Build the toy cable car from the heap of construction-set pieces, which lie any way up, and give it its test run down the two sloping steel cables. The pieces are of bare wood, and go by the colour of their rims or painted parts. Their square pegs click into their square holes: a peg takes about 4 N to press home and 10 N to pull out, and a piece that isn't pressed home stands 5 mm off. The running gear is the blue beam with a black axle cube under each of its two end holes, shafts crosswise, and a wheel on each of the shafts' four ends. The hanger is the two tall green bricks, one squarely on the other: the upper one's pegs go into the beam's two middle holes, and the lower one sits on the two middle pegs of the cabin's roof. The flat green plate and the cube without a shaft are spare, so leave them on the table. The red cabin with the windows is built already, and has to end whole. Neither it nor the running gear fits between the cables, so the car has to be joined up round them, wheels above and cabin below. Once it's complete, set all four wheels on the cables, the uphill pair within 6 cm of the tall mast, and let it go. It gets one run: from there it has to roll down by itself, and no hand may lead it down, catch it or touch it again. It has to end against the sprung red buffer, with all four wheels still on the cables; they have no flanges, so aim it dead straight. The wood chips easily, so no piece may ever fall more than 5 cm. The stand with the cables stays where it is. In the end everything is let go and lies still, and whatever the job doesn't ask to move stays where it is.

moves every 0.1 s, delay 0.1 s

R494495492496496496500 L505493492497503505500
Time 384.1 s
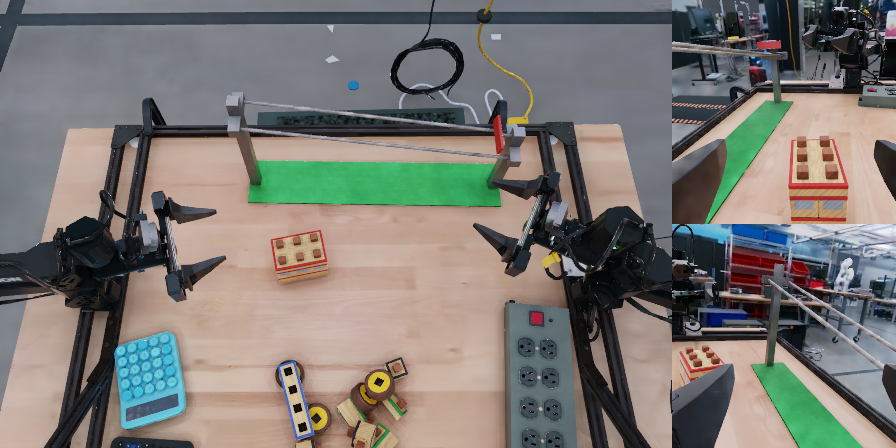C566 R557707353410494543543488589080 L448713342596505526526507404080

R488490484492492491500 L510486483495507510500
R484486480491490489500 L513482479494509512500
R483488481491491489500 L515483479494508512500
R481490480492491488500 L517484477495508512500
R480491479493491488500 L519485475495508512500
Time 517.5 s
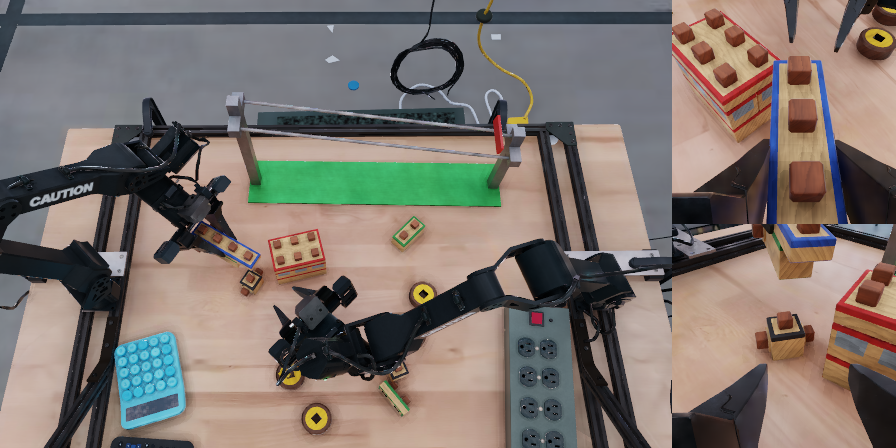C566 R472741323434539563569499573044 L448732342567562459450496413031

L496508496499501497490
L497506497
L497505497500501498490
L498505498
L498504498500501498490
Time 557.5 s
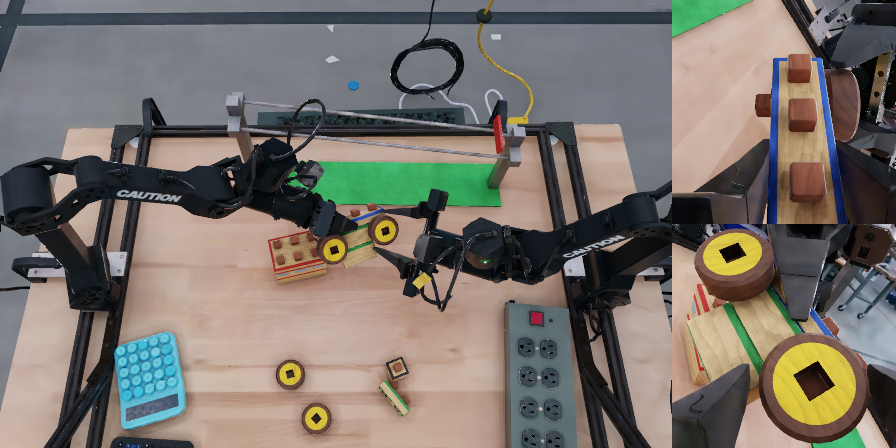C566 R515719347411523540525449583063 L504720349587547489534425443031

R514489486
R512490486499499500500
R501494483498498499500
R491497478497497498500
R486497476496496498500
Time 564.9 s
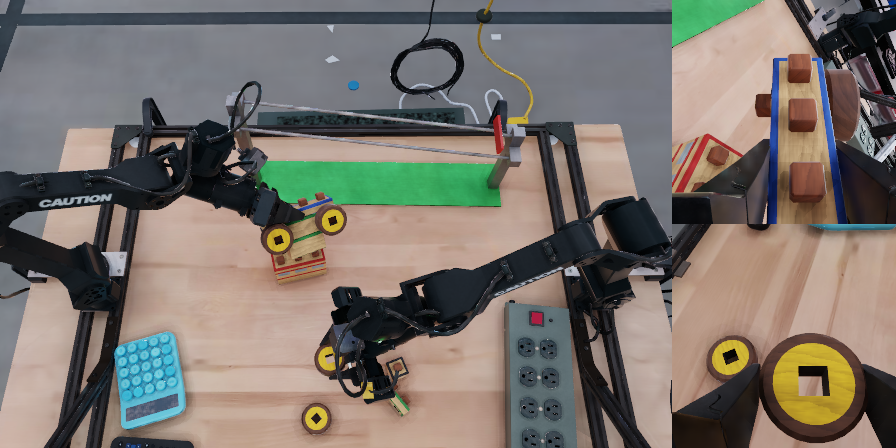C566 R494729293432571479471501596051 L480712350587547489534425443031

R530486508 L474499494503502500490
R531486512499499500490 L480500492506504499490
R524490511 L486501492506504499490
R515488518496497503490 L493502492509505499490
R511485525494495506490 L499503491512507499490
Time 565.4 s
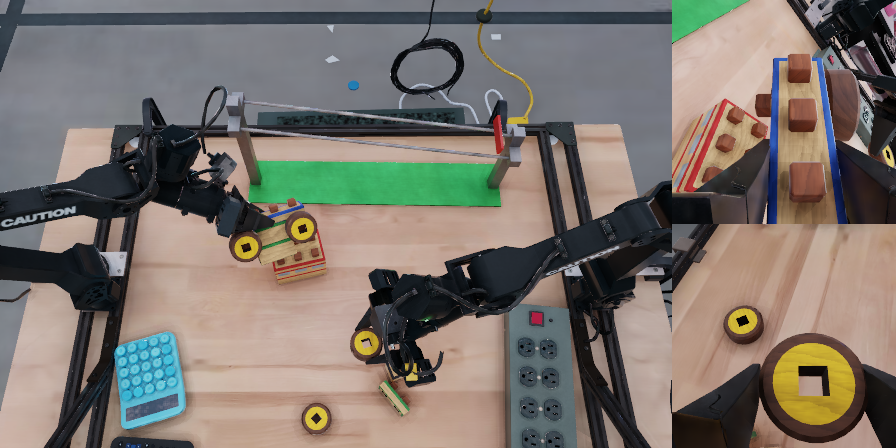C566 R508722299432569477471503596051 L469711347587547489530430435031

R508487524494495506490 L501502492511507498490
R509487522495495507490 L500502493510507498490
R510485525495494509490 L500502492511507498490
R510485525495495509490 L500502491511508498490
R512484523497495510490 L500502493511507498490
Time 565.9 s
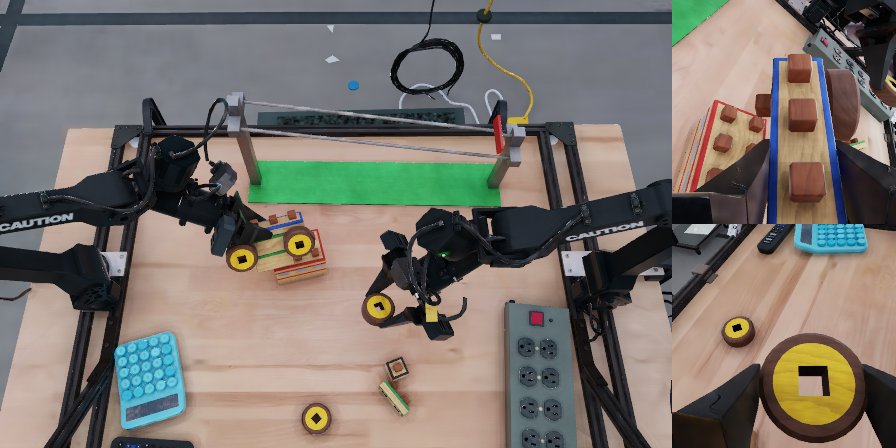C566 R512715311426558465462507592051 L469712343587547486519442421031

R515482524497494511490 L500503492512508498490
R514485522498495510490 L500502492511507498490
R507489520499495512490 L500503491513508497490
R501491520500494515490 L499503490515509497490
R487501516500494513490 L499504490515509497490
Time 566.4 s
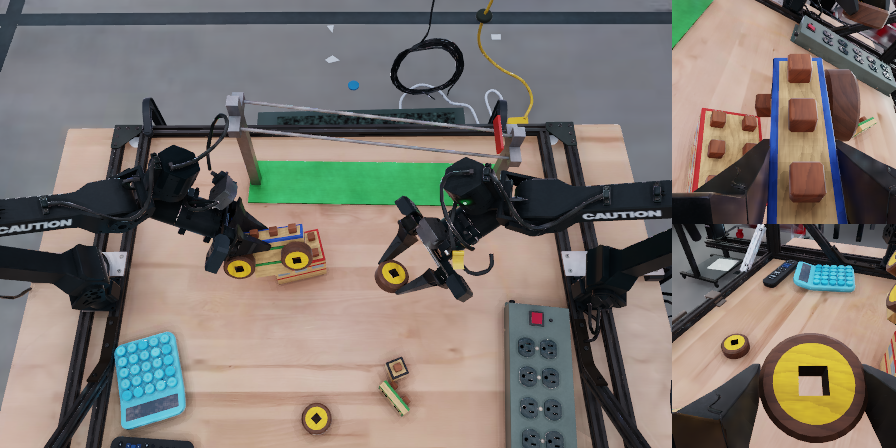C566 R516708322420541457454503589051 L469714339587546483505459409031

R474511510501495510490 L499503491513509497490
R472514505501497507490 L499503492511507497490
R474517505501497508490 L499502492511507497490
R474521503501496508490 L500502491512507497490
R476521503501497507490 L500502493511506497490
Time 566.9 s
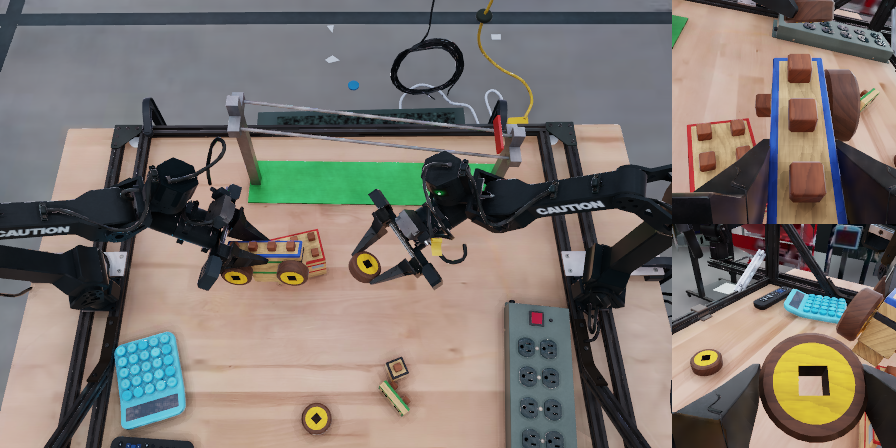C566 R505714327417528451448494585051 L469715334587545480489479403031

R479522500501498505490 L499503491513508497490
R481524498500498505490 L498503490515510496490
R489516497 L498504488516511495490
R496504499 L498504488516510495490
L498504489516510495490
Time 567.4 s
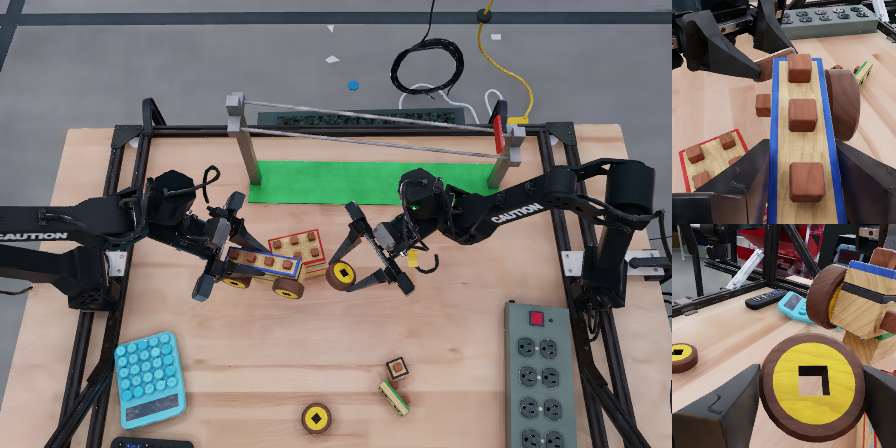C566 R497723327417522448446489583051 L468717329587544477472504404031

L498504489516510495490
L497503489517510495490
L497503489517510495490
L500504490516510494490
L503503490516510494490
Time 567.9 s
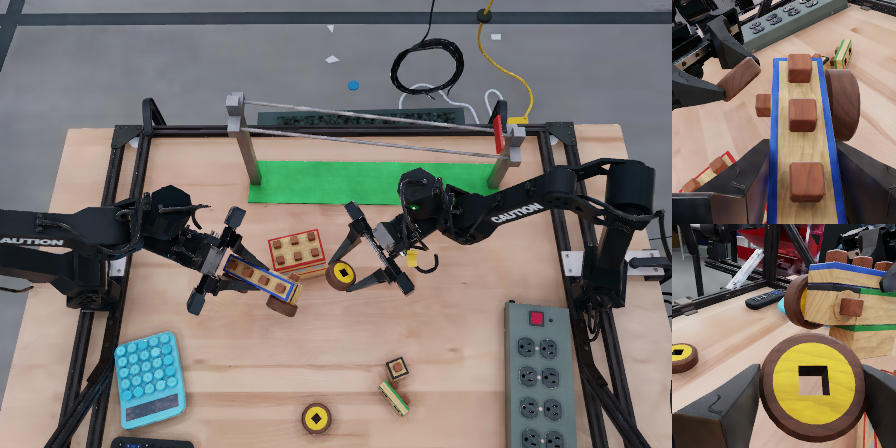C566 R497723327417522448445490583051 L467719323586543473456536417031

L513501491516510494490
L520502492517510494490
L528502492517511493490
L531504492516510493490
L534507491516510493490
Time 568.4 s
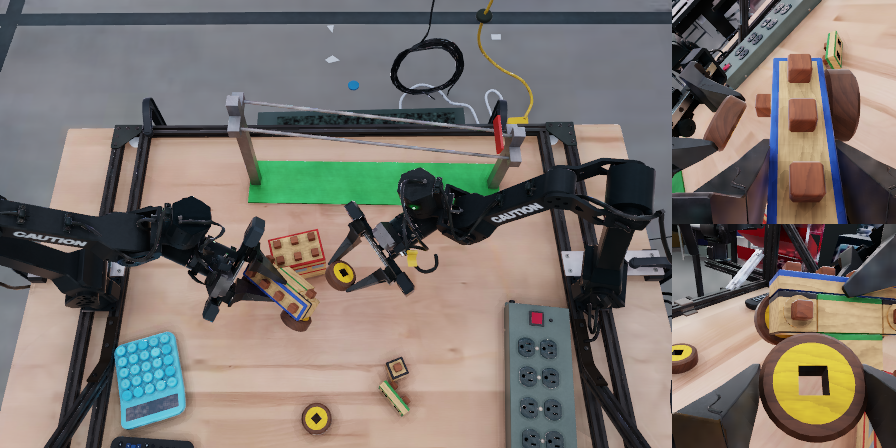C566 R497723327417522448445489583051 L475721319585542469448559438031

L534509491516509493490
L530512491515509493490
L525513491513508494490
L520510492511506495490
L511504495506503497490
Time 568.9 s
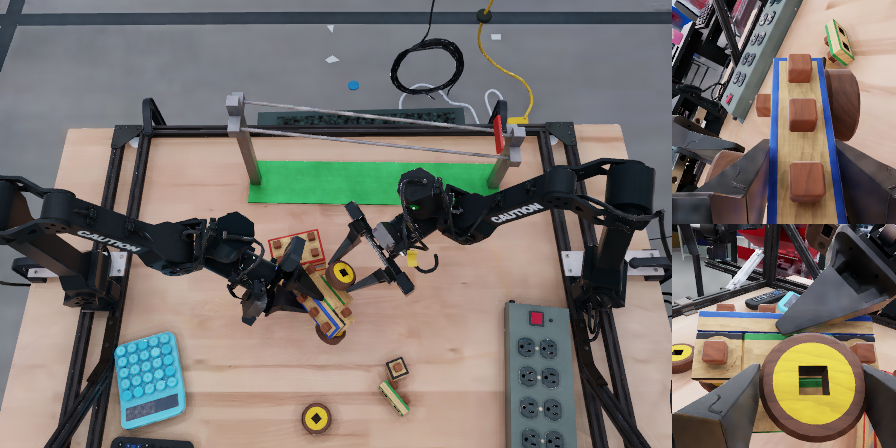C566 R497723327417522448445490583051 L489727315584541465448577463031

L509505496504503498490
L509507496504503498490
L509506496505503497490
L508505496504502497490
L506504497504502498490
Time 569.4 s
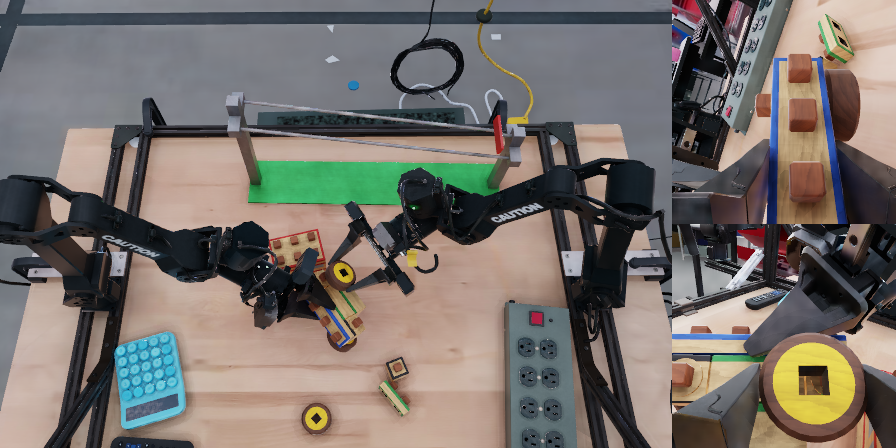C566 R497723327417522448445489583051 L494730312584541464449581472031

L505504497503502499490
L505502498
L504502499502501499490
L504502498502501499490
L504503498502501499490
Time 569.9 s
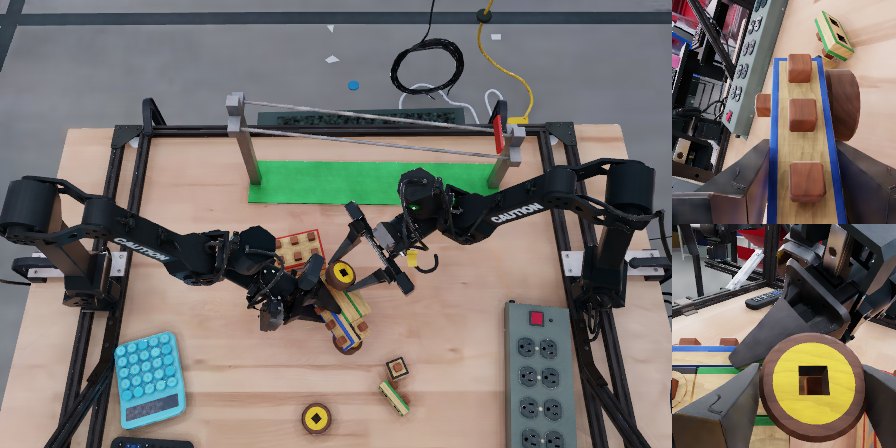C566 R497723327417522448445489583051 L496732311584541464450584478031

L503501499
hold
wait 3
R499501500
R498503501
R498503500
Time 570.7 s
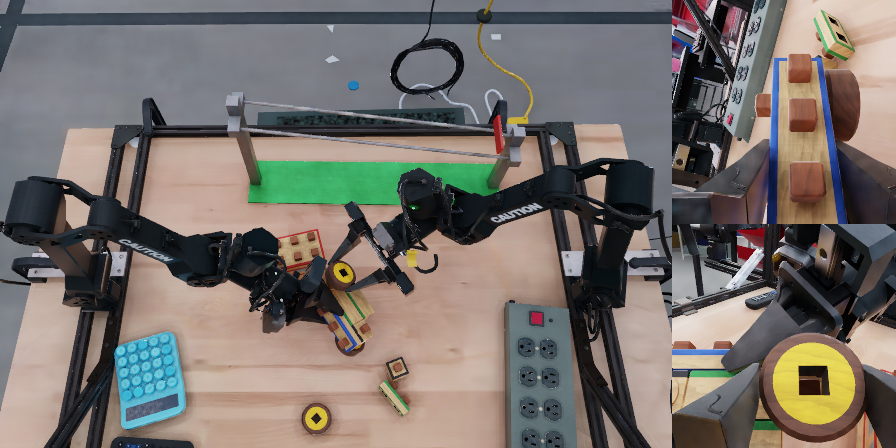C566 R496724327417522448445490583051 L497732311584540464450584479031

R498503499
R498504499
R497504499
R497506499
R497506499
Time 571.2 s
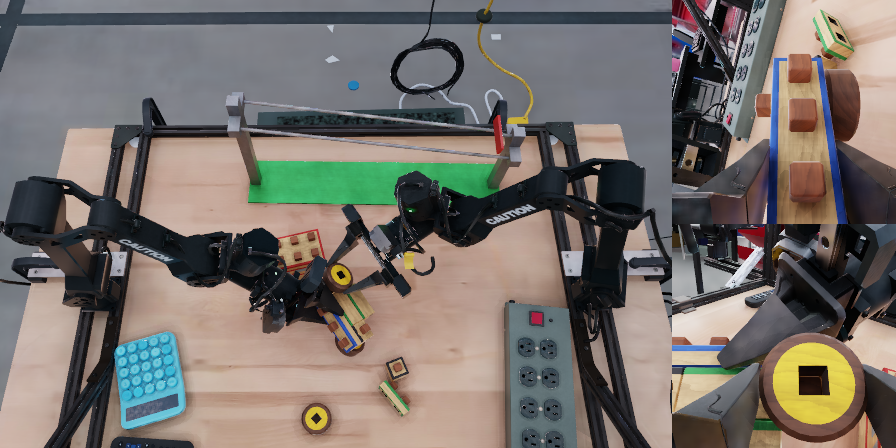C566 R495726326417521448445489583051 L497732311584540464450584479031

R497506500
R497507499
R497508499500501501490
R497508499 L501498499
R498509499
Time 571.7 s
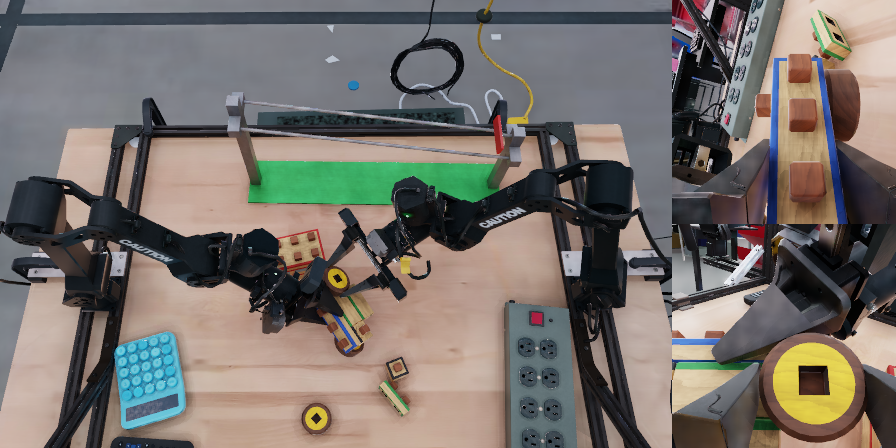C566 R494728325417520448445488583051 L497733311584541464449584479031

R498508499499501500490
R499506500 L501497501
R499504501 L501497501
R500500501 L502498501
R502496500501500498490 L502497500
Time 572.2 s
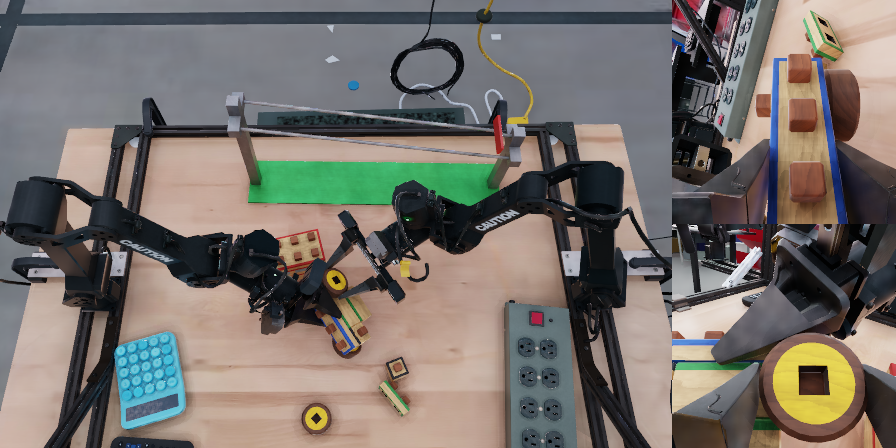C566 R493729325416519448446489583051 L496734311583542463448583478031

R503494501 L502497500
R503493502501499498490 L501497501
R502497501
hold
L499503499
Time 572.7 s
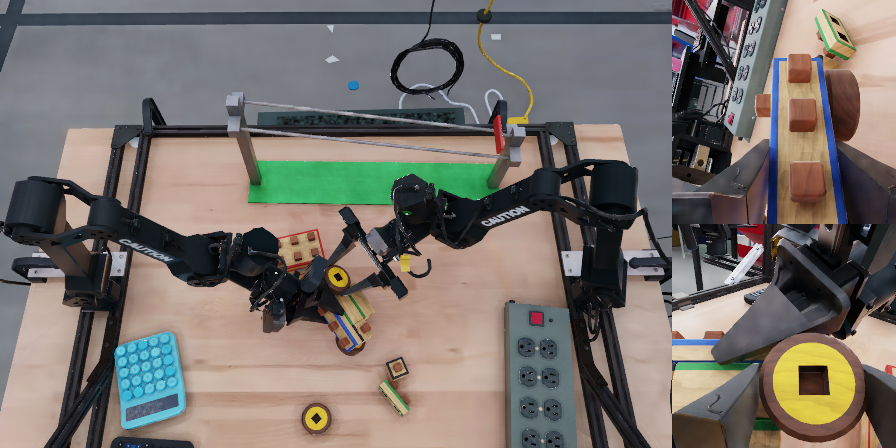C566 R494727326417522448445489583051 L497732311584540464451584479031

L499502500
hold
L499502500
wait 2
R500501500500500500514
R500500501500501500513
R501500500500500500511
R500501500
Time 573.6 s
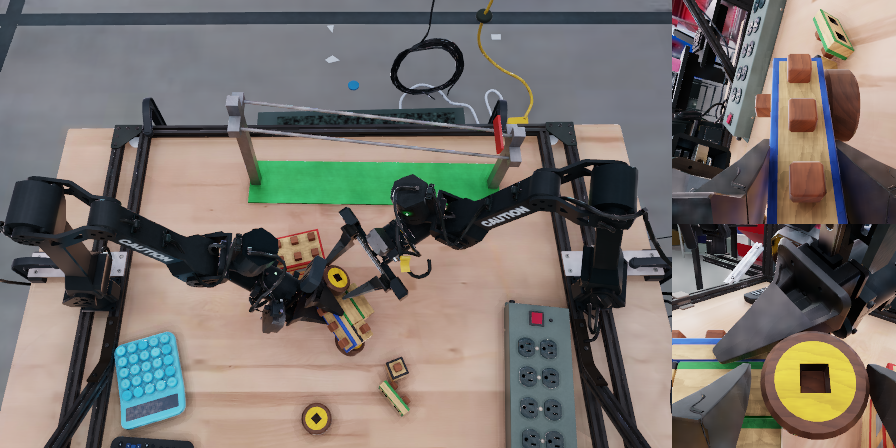C566 R494727326417522448445489583062 L497732311584540464450584479031

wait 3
R512492506
R524485512500500499500
R524486512
R527495505501500497500
R533502501501500496500
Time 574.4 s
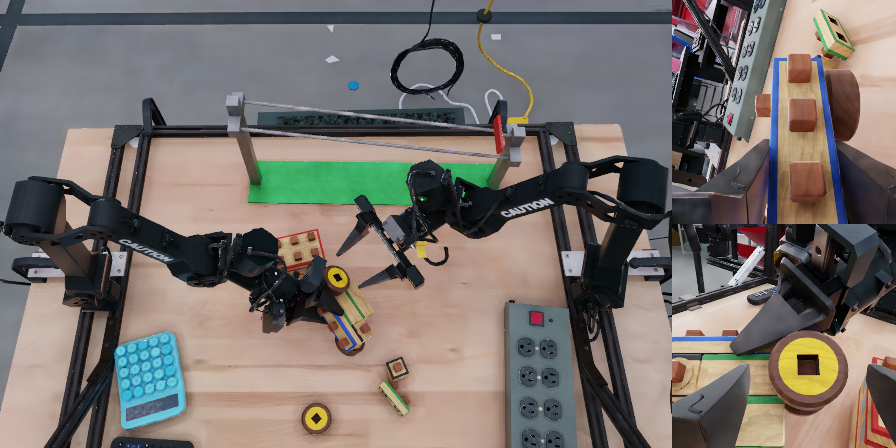C566 R503722330418523449445490583063 L497732311584540464451584479031

R537505500501499495500
R537506498500499495500 L498492509502495500490
R537508496500499495500 L496482520504490499490
R537509495500499496500 L495479526505487499490
R522505497 L496488516503492500490
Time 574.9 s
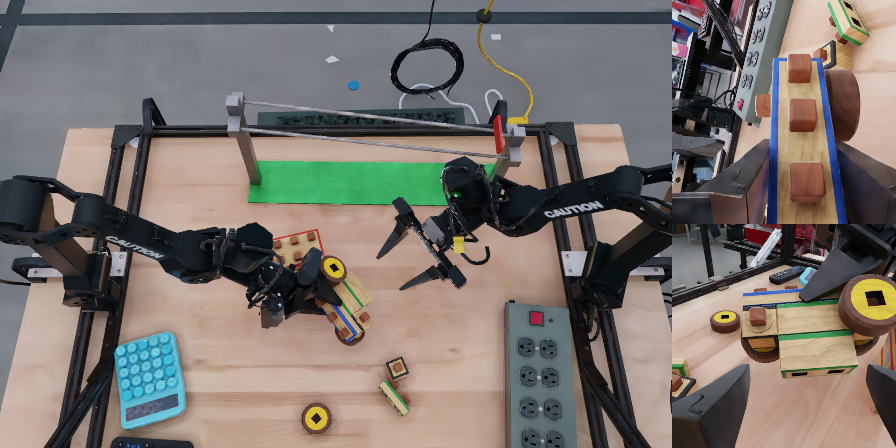C566 R520725329420530448444494582063 L496728316587541472453585478031

R512508490500499496500 L494487517503492500490
R508511482500498493500 L490482523504489499490
R509513481501498492500 L490479525505487499490
R501514477502498492500 L487481524504488499490
R494515471503498491500 L485482524504488500490
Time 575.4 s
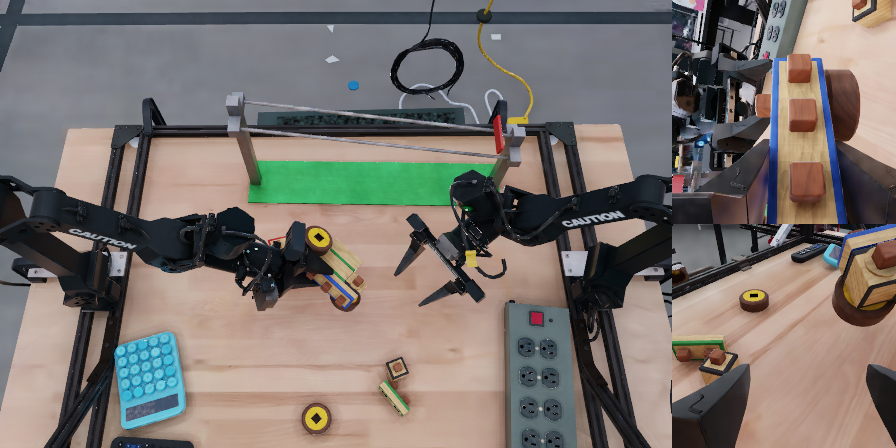C566 R526730320426539445440499580063 L492718327591541493459588476031

R490515467503498490500 L483481526505487499490
R494510481502499494500 L489489516503492500490
R497509480503498495505 L496497505
R498513473504498493505
R497516465505498492500
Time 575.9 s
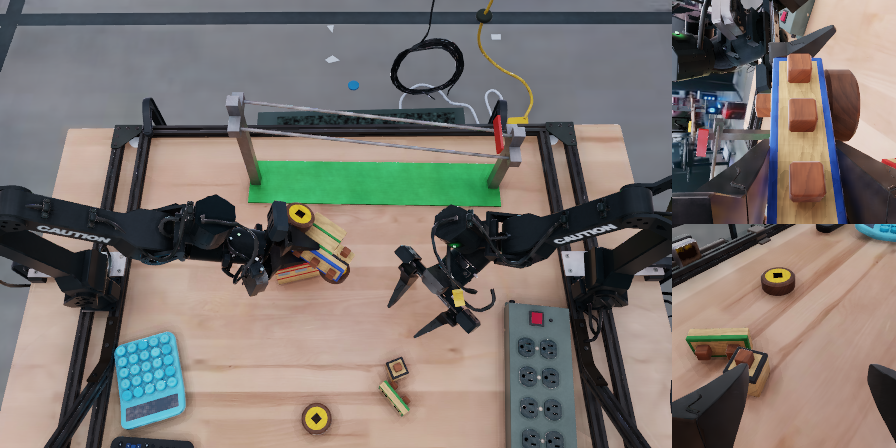C566 R524737307434552446437502578067 L488713334591540505462589476031

R499511479503499494500
R494508479504499495500
R488508474505499495500
R489508473505498495500
R481505481503499496500
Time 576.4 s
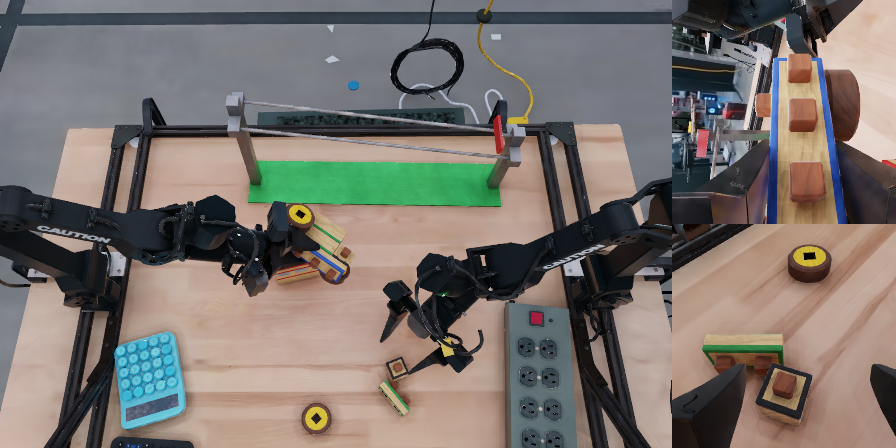C566 R521741295440561449436502577067 L488713334591540505462589476031

R472502483503499497500
R467500483503499498500
R481500490
R481502489501499499500
R475505485502499498500
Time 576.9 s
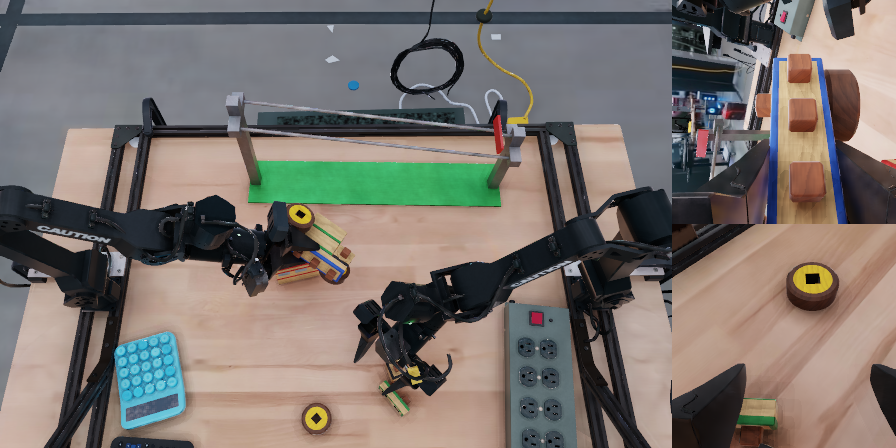C566 R509743288444566450435501576067 L488713334591540505462589476031

R470503483502499498500
R480502489
R485504491502500499500
R486505489
R488505490501499499500
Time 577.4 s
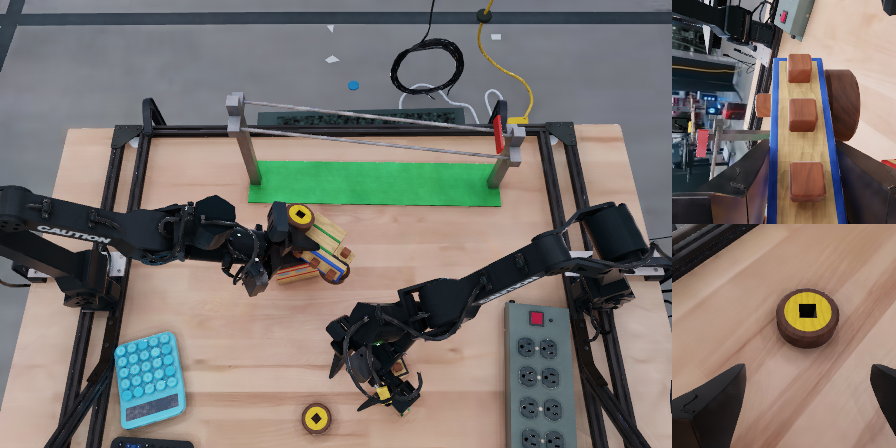C566 R499745282446569451434501575067 L488713334591540505462589476031

R489504493501500499500
R492503494
R494503495
R495502496501500499500
R495501497
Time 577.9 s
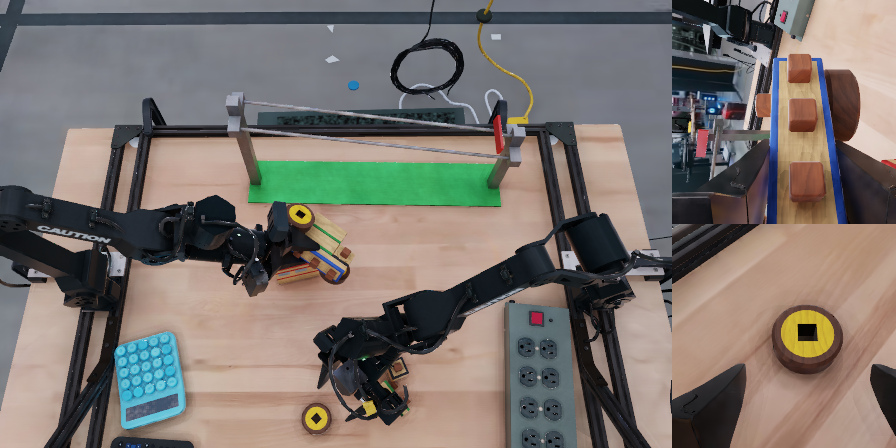C566 R494747278447570453434500575067 L488713334591540505462589476031

R496501497
R496503498
R496502497
R497501497
hold
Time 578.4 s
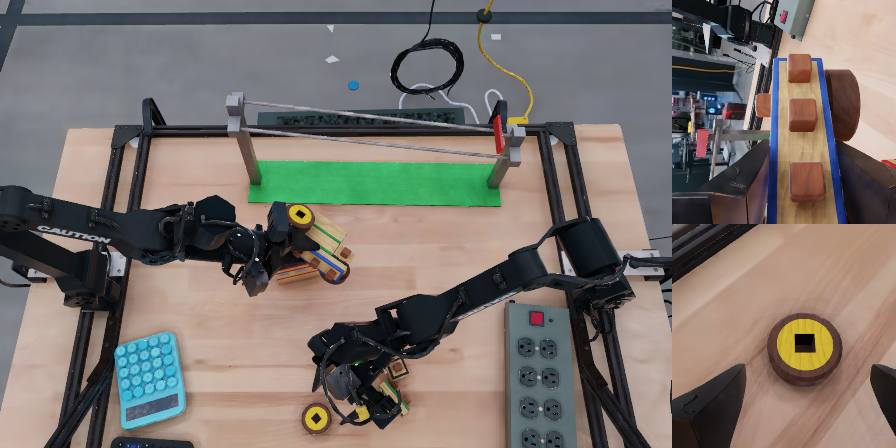C566 R492747277447571453434500575067 L488713334591540505462589476031

hold
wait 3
R494508495500499499500
R488516490
R485520487
R486518487
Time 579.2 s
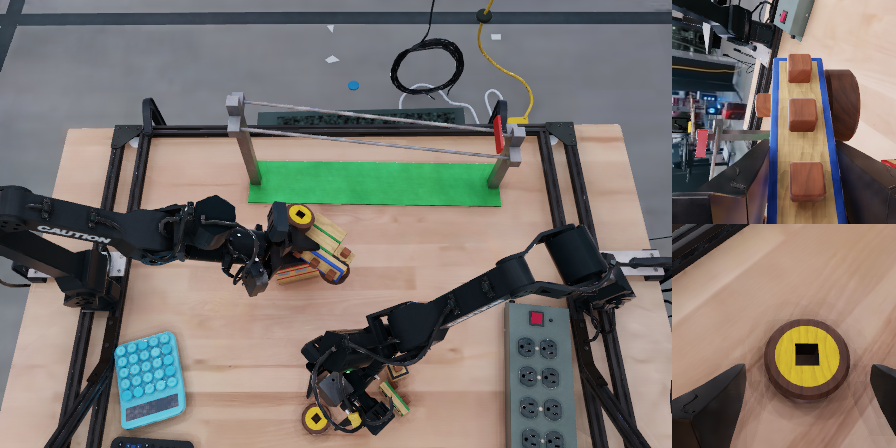C566 R489752274449571453433501574067 L488713334591540505462589476031

R490510492
R497504497500500500460
R499500499500500501460
R500500500501500500460
R500499500500500500460
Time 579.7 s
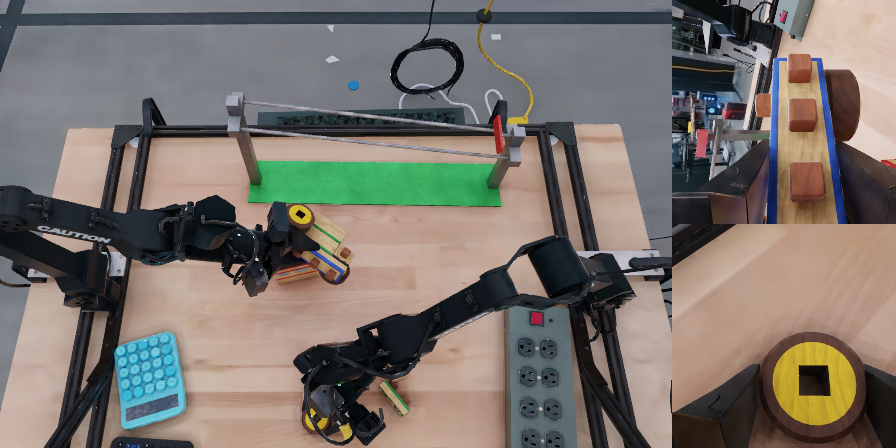C566 R486756272448571453433501574052 L488713334591540505462589476031

R500500500500500500460
R500500500500500500460
R500490500
R500480500
R499473501
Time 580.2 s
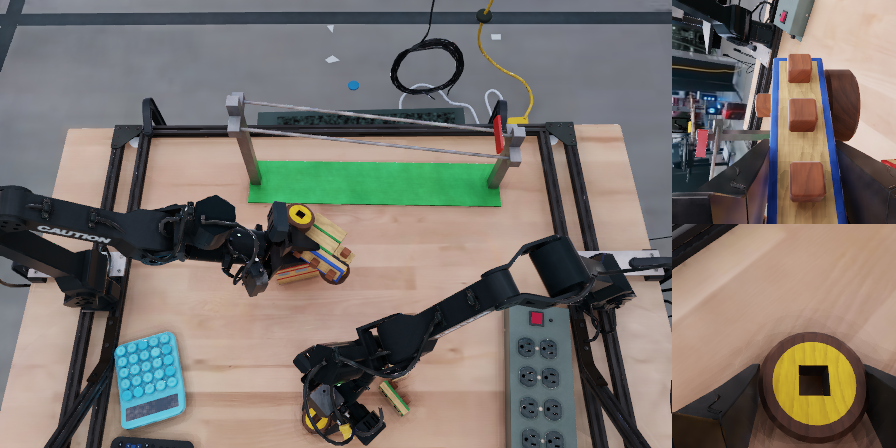C566 R486754272449572453433501574052 L488713334591540505462589476031

R500474500
R501485500
R501495500
hold
hold
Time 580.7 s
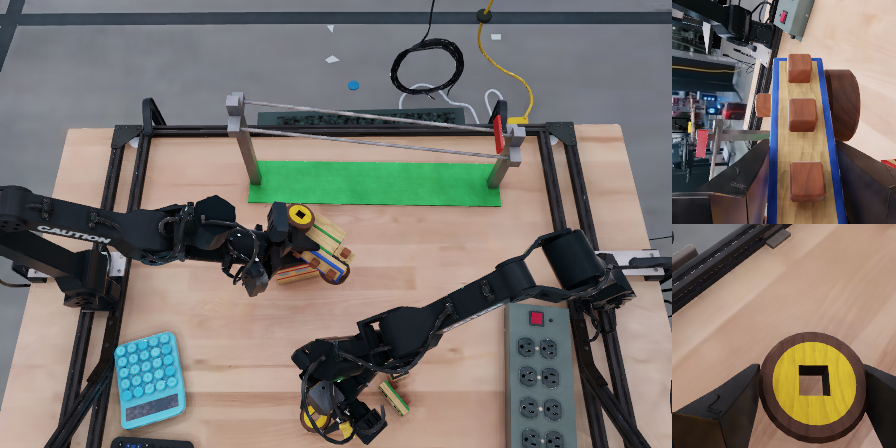C566 R486746272449572453433501574052 L488713334591540505462589476031

hold
R504494489 L494506489501501500490
R509488477 L486514477501503501490
R512485471499500501490 L482520471502504502490
R507491483 L490511483501503501490
R507490496499499504490 L495511482501503501490
R508484505499498507490 L496514475502503501490
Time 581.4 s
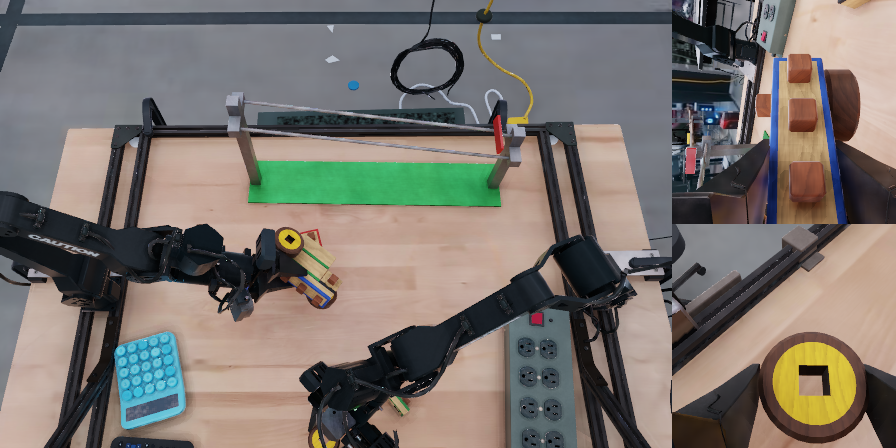C566 R490741263448571452433500574052 L483719324591542501459589480031

R510482503499498508490 L495518469502504501490
R510481508499498509490 L496518469502504500490
R511482514499497510490 L497517468502505500490
R512481518499497511490 L497518467503505501490
R508488512499498507490 L498511480502503501490
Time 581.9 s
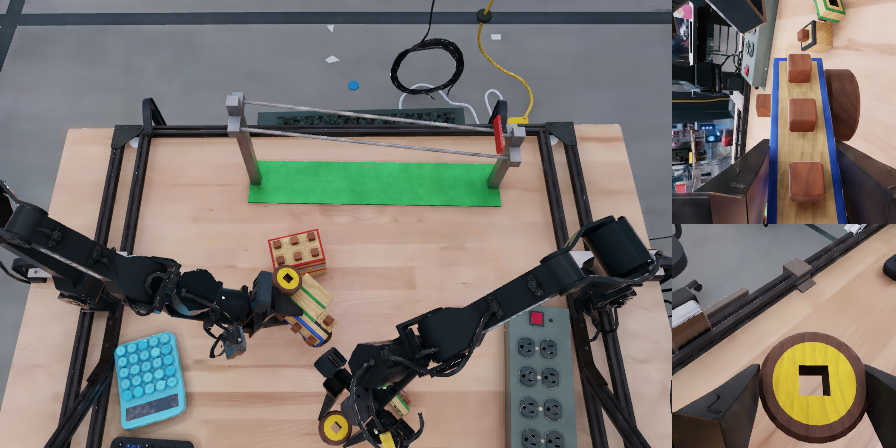C566 R495732267440561449430491571052 L481727309591542495458590487031

R507491514499498507490 L496511480501502500490
R509490521499498509490 L495514474502503499490
R510490525500497511490 L493516468502504500490
R508494526500498509490 L506511478502503500490
R505498526500498507490 L517505488
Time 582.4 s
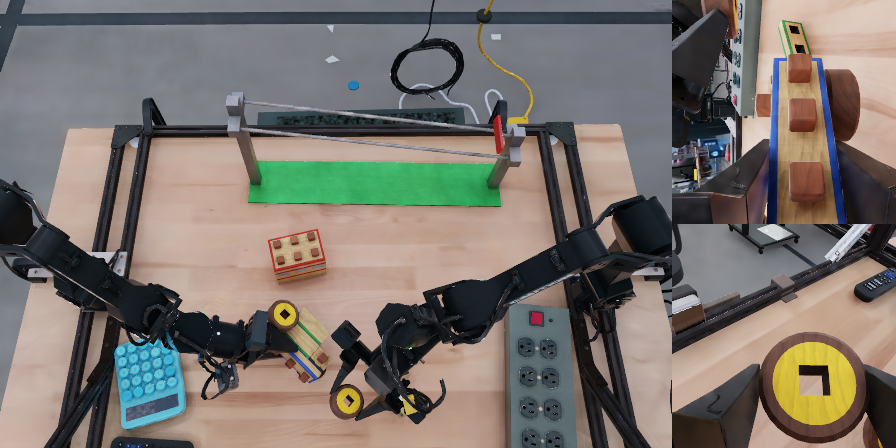C566 R499727277433550445430481568052 L479733296590542492457590493031

R503500523500499506490 L520500494
R503499518501499505490 L515501495
R503499514501499504490 L512501496
R501500509 L508501497
R500503506500499502490 L503501498
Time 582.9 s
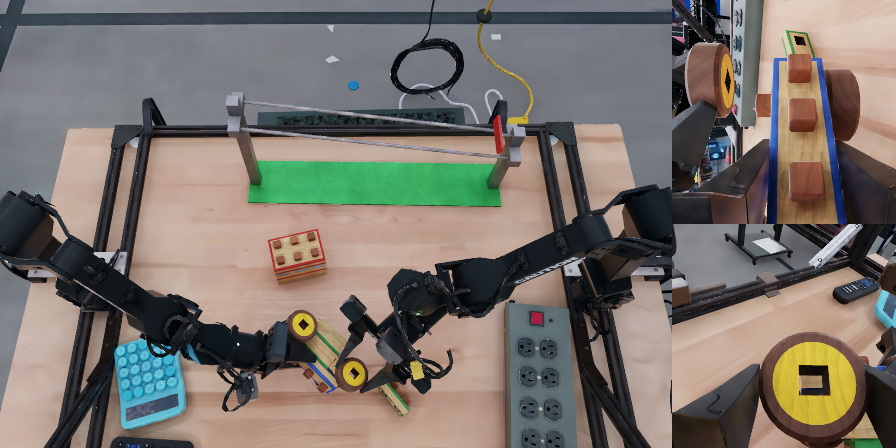C566 R501726286430545444430474567052 L486734293590542491457590494031

R499505505
R499505505
R499504504500500501490
R499504503
R499505504
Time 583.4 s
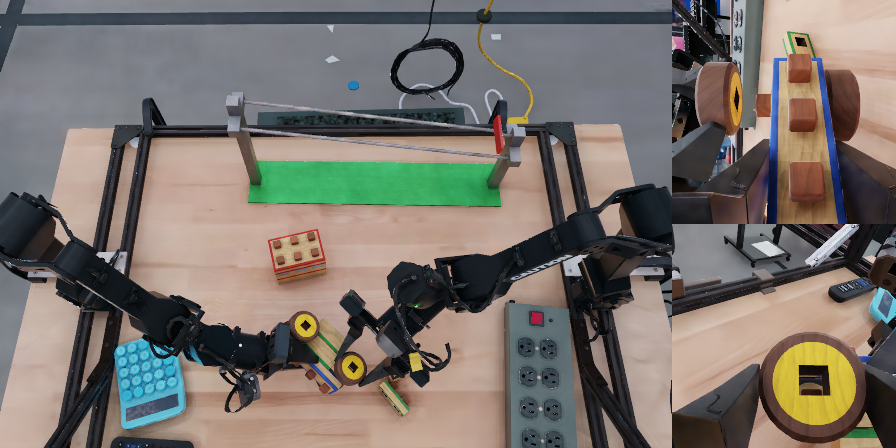C566 R500728288429543444430473567052 L487734293590542491457590494031

R499505504500500501490
R499504503
R499502502
hold
hold
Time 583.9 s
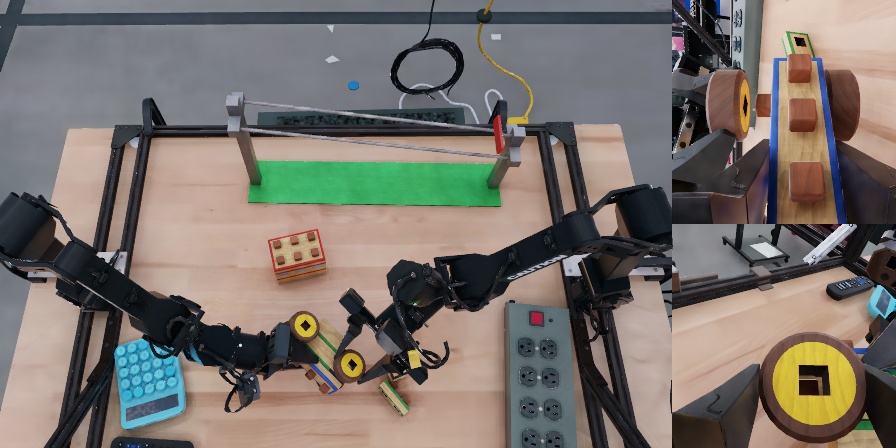C566 R500729289429542444431472567052 L487734293590542491457590494031

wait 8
R500502499
R499503499501499501490
R499503500
R499502500
R499501499
R499502499
R498502499
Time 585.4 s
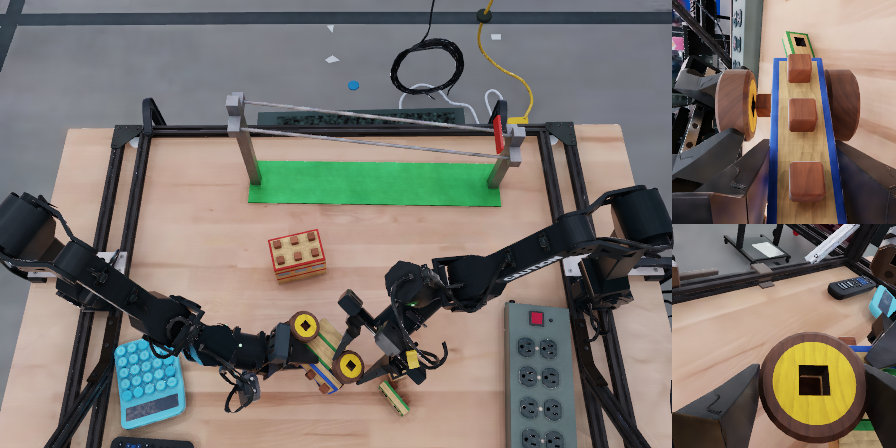C566 R499731289429542443430471565052 L487734293590542491457590494031

R497504500
R497504500
R497506500
R497507501
R497508501501501501490
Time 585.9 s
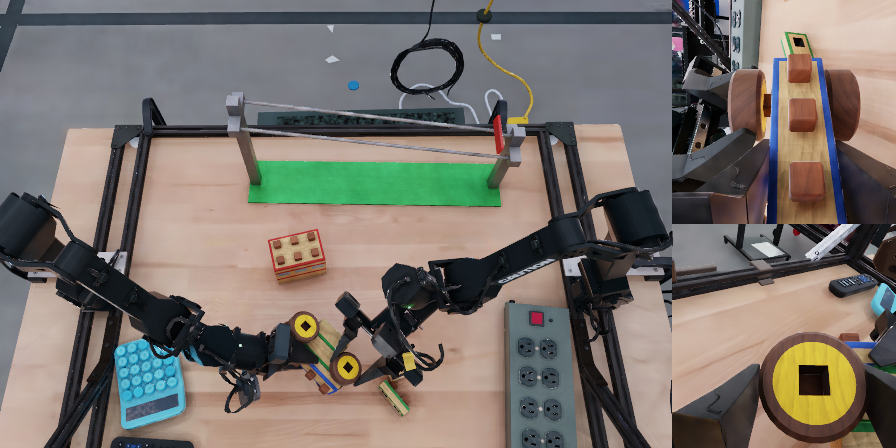C566 R498733289429542443430471565052 L487735293590543491457590494031

R497509501
R497510501
R497510501501501501490 L501498501
R498510502 L501497500
R499507502 L501497500
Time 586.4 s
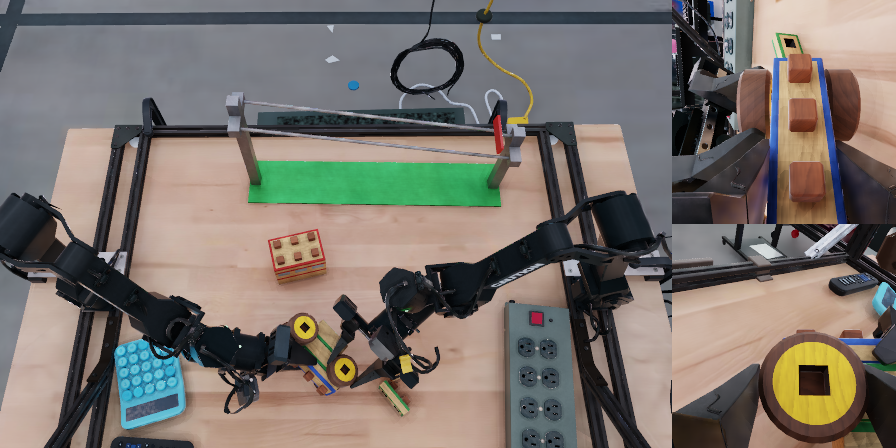C566 R497736289428540443431469565052 L486736293589545491455589495031

R499504501 L502496501
R501499501 L502496500
R503495501500500498490 L502495501
R503491501499500497490 L502495501
R503490500 L501498500
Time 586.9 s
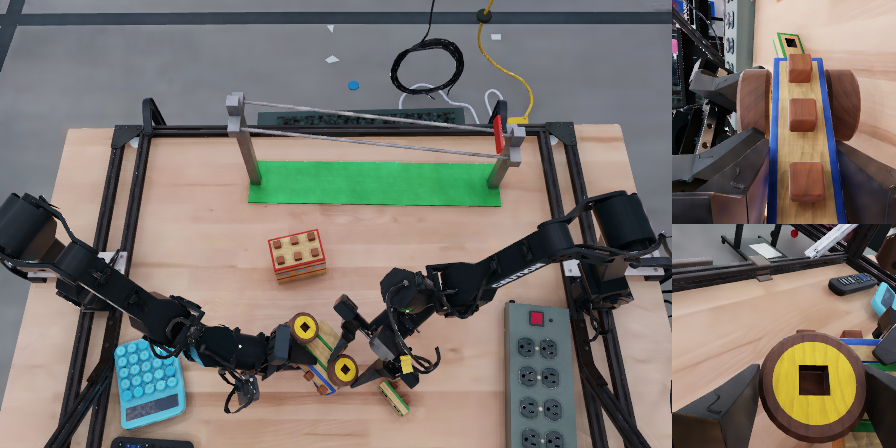C566 R497735289428541443431470565052 L486736293589544491456590495031

R503495500
hold
L498503500
L499502499
L499502500
